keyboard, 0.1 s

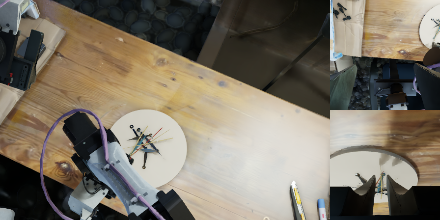R -101 1072 260, 2 100 -1, -87 2 50, 17. L -281 784 371, 15 87 46, 94 1 -33, 87. Camera 1111, 0 94 35, 100 0 0

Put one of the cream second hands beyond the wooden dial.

R> x1
